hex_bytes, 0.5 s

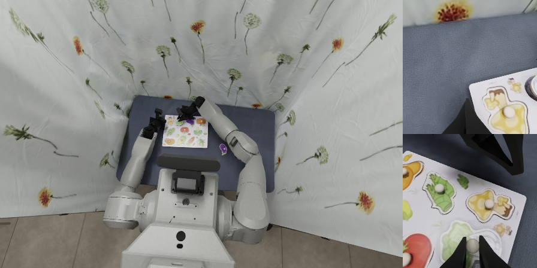R -128 1332 547, -72 63 -30, -40 -1 92, 13. L -239 1326 557, 24 63 74, 95 0 -30, 0. Camera 1371, 2 95 32, 100 -2 0

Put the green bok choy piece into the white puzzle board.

7B17ED81282B7DF7DCEBB800800800800800800FFF
